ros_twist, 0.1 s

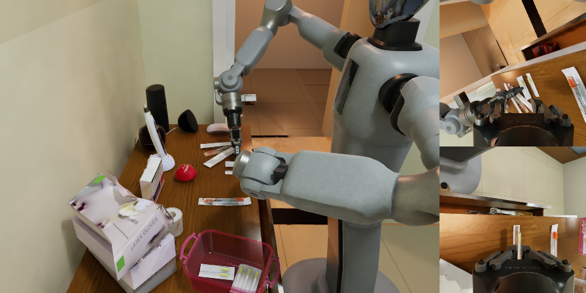R 376 -77 31, -11 70 -71, 3 71 70, 9. L 352 84 130, 0 -86 -50, 42 46 -78, 44. Camera 429 884 665, 1 -86 -51, -100 -1 0

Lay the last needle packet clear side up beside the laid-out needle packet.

right_twist: {linear: {x: 0.009, y: 0.011, z: -0.010}, angular: {x: 0.04, y: -0.02, z: -0.01}}
right_gripper: {position: 0.000}
left_twist: {linear: {x: 0.000, y: 0.000, z: 0.000}, angular: {x: 0.00, y: 0.00, z: 0.00}}
left_gripper: {position: 0.045}
